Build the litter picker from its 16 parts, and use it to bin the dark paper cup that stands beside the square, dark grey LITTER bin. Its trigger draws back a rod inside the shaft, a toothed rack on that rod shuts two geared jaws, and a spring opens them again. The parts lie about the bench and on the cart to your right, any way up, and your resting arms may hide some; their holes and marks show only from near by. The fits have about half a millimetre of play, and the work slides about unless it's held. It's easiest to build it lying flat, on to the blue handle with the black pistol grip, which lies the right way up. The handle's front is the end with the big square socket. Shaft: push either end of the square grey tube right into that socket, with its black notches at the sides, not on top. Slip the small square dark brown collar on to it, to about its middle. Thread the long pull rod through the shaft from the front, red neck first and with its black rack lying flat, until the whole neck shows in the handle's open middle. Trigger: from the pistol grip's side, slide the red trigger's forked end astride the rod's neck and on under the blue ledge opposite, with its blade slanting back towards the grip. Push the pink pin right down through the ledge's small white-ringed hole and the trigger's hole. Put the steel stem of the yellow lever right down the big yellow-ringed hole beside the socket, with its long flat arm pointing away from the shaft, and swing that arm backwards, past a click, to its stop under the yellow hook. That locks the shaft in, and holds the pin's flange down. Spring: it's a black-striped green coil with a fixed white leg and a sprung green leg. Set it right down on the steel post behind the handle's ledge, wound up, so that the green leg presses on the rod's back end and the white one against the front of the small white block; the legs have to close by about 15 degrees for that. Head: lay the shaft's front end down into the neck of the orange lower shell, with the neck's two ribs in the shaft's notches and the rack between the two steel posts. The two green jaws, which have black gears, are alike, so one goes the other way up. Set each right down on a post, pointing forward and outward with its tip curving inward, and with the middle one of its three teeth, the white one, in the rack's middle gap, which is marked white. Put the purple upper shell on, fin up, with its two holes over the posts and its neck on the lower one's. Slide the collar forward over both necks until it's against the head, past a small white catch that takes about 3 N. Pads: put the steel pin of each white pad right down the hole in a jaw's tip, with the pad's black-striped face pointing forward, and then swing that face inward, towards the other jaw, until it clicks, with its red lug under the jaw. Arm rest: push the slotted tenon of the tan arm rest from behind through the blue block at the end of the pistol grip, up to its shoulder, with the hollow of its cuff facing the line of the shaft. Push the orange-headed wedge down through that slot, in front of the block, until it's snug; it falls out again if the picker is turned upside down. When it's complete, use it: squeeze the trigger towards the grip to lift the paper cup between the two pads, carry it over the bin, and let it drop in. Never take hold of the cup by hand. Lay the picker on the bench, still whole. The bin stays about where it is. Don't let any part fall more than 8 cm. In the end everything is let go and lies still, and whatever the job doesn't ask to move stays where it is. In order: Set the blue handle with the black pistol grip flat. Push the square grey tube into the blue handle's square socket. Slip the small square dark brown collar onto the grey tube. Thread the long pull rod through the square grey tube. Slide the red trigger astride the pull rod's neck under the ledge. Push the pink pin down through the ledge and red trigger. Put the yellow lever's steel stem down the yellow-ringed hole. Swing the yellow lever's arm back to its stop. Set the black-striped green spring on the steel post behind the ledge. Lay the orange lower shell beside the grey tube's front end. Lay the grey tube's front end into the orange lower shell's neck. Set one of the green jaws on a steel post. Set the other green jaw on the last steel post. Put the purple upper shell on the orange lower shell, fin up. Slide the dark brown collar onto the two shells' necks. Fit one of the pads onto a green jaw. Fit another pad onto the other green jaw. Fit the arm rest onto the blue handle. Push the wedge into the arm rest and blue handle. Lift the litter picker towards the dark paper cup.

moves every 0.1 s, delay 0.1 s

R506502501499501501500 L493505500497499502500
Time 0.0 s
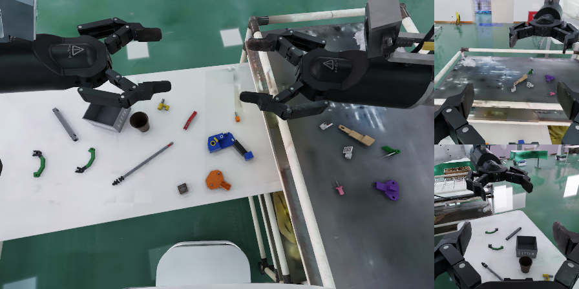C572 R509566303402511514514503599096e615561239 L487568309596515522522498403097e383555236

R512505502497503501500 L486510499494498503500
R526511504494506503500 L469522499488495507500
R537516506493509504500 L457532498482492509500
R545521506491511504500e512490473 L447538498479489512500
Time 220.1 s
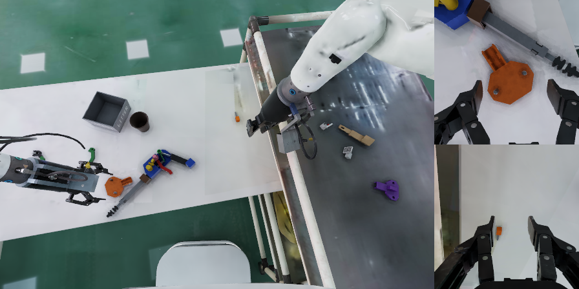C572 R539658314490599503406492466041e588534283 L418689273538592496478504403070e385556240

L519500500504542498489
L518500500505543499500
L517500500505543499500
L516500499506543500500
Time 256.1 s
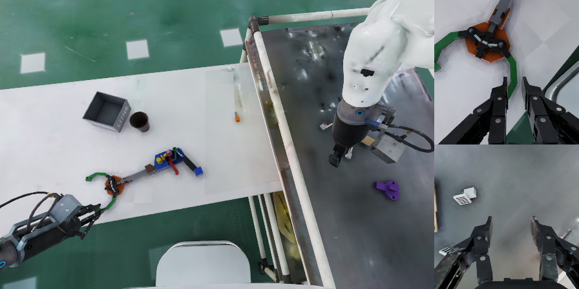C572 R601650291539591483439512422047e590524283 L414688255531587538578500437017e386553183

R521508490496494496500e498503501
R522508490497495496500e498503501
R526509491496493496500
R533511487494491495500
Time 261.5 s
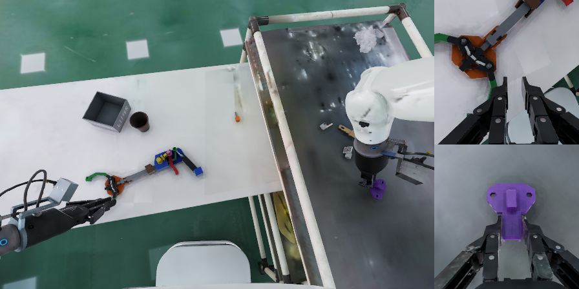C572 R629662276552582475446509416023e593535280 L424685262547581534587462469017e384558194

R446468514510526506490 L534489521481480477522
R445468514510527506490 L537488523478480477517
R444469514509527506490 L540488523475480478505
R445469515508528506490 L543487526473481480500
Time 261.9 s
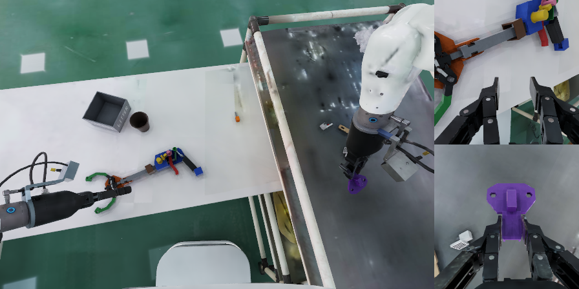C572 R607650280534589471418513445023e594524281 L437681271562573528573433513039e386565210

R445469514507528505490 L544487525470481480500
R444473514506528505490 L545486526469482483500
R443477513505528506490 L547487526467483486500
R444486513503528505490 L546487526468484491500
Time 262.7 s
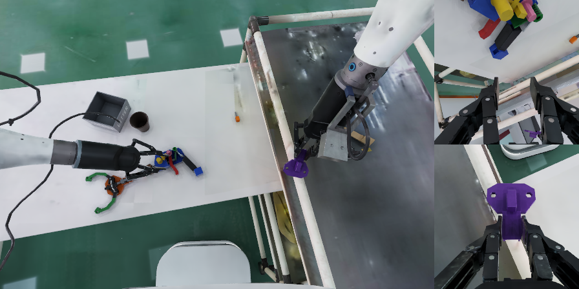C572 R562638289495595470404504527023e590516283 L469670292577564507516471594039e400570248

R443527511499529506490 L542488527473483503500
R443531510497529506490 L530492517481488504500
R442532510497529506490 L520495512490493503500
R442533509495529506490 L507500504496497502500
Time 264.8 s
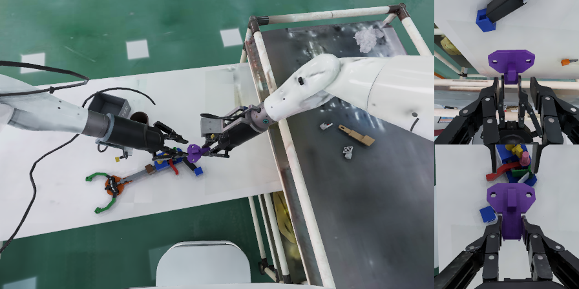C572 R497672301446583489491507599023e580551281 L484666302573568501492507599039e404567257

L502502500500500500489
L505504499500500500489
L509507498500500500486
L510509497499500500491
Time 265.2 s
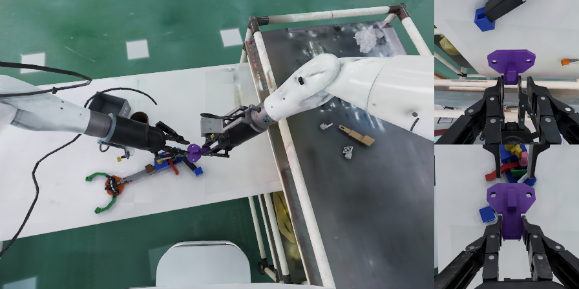C572 R497672301446583489491507599023e580551282 L485667302573568502492507599029e405567257

L508507498499500500495
L505506499
L504506500
L505507499
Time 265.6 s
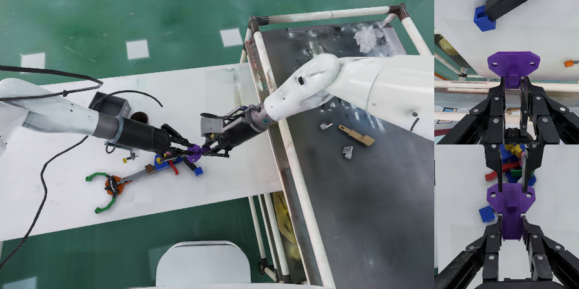C572 R497672302446583489491507599023e580551282 L489669302573568501492507599023e407569258

L505506499
L505506499
L504506499
L502505499
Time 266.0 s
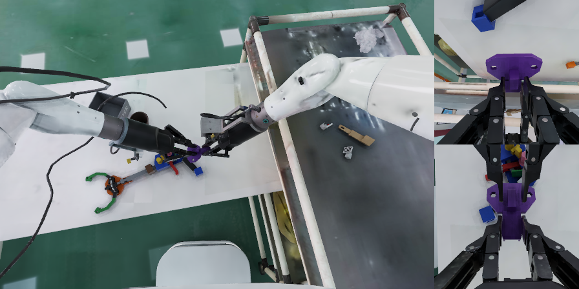C572 R497672301446583489491507599023e580551282 L491671302573568501492507599023e409570258

L500503499500500500477
L499501499500500500477e496497500
L500500499500500500486e496497499
L499500499500499500489
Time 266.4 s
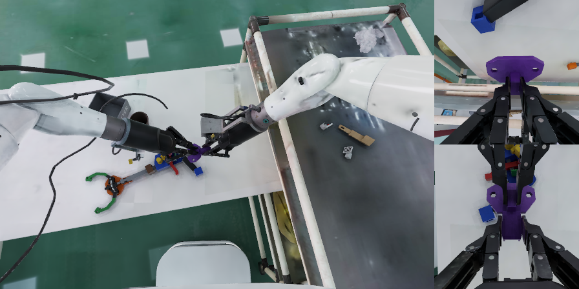C572 R497672302446584489491507599023e580551282 L491672302573569501492507599012e410570259

L499500499500499500489
L499500499500500500489
hold
hold
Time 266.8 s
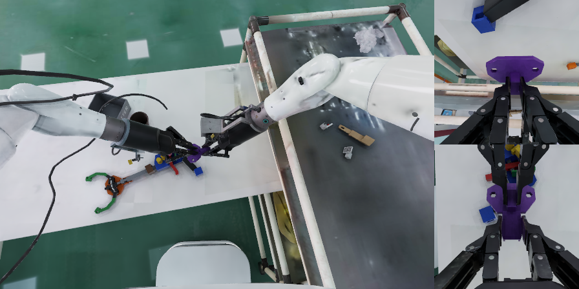C572 R497672301446583489491507599023e580551282 L491672301573568501492507599012e409570258

hold
hold
R500500501500500500514
R500500501500500500508
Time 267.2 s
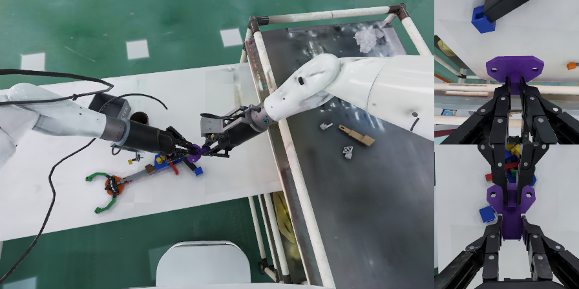C572 R497672301446583489491507599024e580551282 L491672301573569501492507599012e409570258

R500500500500500500506
hold
hold
hold
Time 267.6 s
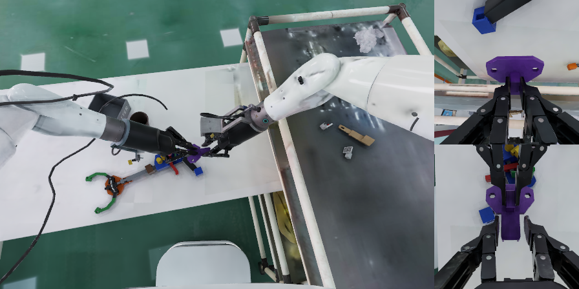C572 R496672302446583489491507599031e580551282 L491672301573569501492507599012e409570258

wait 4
R504496501
R507492501
R512483502
R516477502
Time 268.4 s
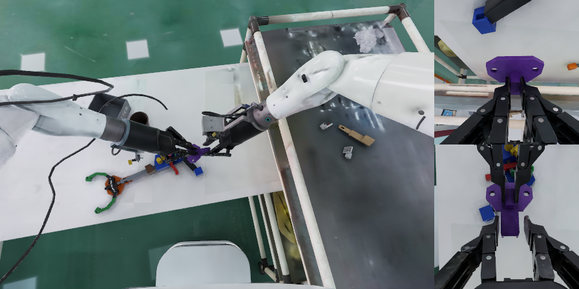C572 R498670302446583489491507599031e582549282 L491672301573569501492507599012e409570258

R515480504 L490501497500498501490
R512486504 L481501494499496501490
R506493501 L469504491499495503490
R502497500 L466503491500494503490
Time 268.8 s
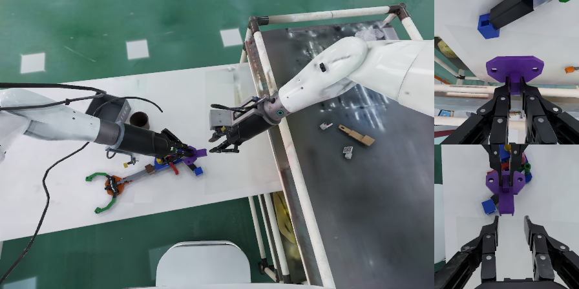C572 R503663303446583490491507599031e586544281 L486673299572569503488508599012e404569254

L466503490500494503490
L465504489499494503490
L465503490500494503490e476485482
L463504490500494504490e476483482
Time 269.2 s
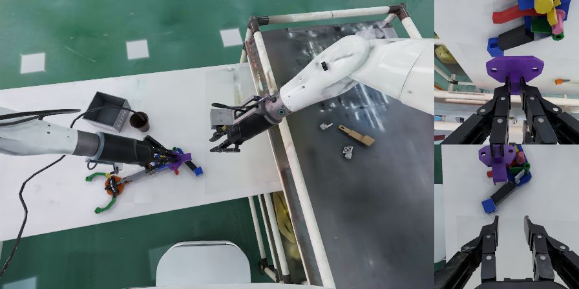C572 R503663303446583490491507599031e587543281 L473674295569572508480507598012e395566245

L476504492499496503490
L478504493500497503490
L474504490500496503490
L462507488499494504490
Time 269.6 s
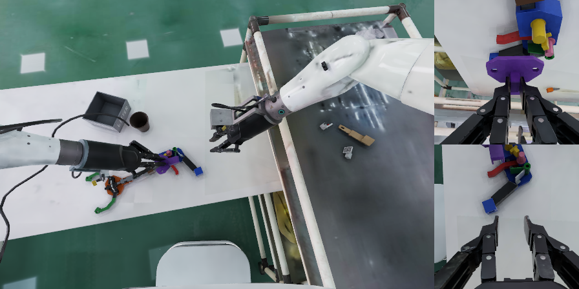C572 R503663303446583489491507599031e587543281 L463675291565575512475507596012e388562239

L476504494500496503490
L478505494500497503490e491489493
L474507491500497504490e490488492
L463511488499495505490
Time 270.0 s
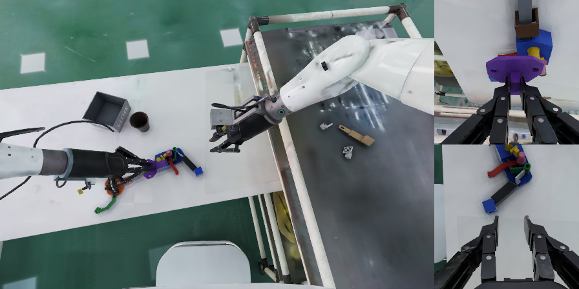C572 R503663303446583489491507599031e587543281 L452677288561578515469506595012e384558234

L477506492500497503490
L477507492500497503490
L472509493501497504490
L464513489500496506490
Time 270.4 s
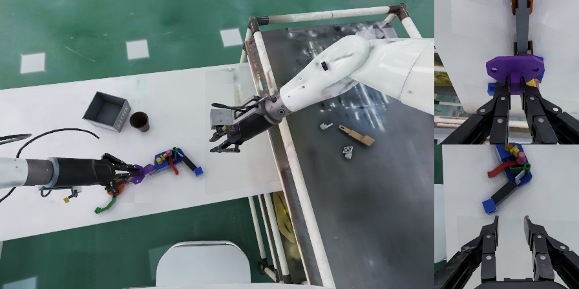C572 R503663303446583489491507599031e587543281 L442680284556581517465504594012e381555230

L475509493500497504490e495492497
L480507494500498503490e496493499
L480508495499497503490
L477509494499497504490
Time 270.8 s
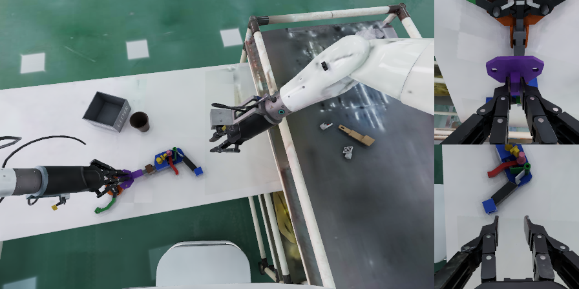C572 R503663303446583489491507599031e587543281 L432684281551584519461502592012e379553227

L482507493500498503490
L485506494500499503490
L488505497
L490504498
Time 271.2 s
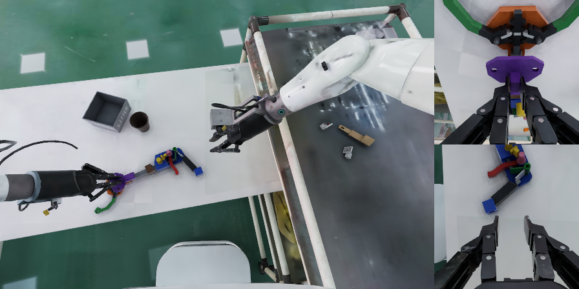C572 R503663303446583489491507599031e587543281 L425686279547586520459501591012e379552226

L493503497500499501490
L496503497
L494503497500499501490
L492503498
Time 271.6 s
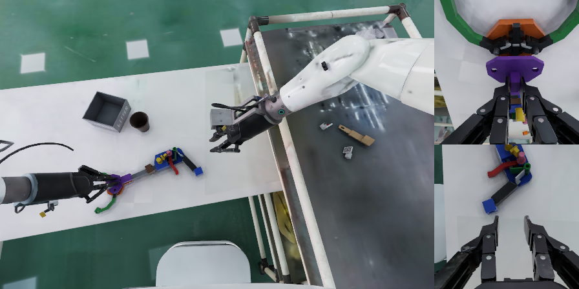C572 R503663303446583489491507599031e587543281 L422687277546587521459500591012e379552225

L495502499
L497501500
hold
hold
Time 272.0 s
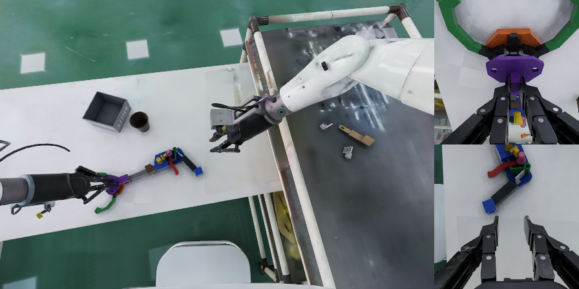C572 R503663303446583489491507599031e587543281 L420688277545587521458500591012e379552225

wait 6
L500502500500500501490
L500504500
L500506499
L499506499
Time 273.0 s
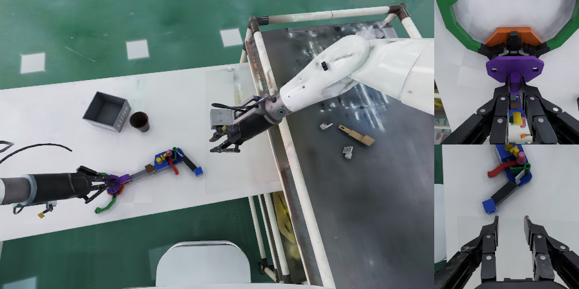C572 R503663303446583489491507599031e587543281 L421689277544587521458500591012e379553225

L500505498
L500504499
L500504499
L500503500
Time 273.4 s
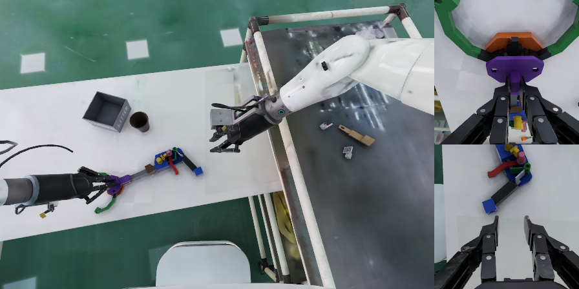C572 R503663303446583489491507599031e587543281 L420691277544587521458500591012e380554225

L501503500
L500504500
L501504500
L501503500
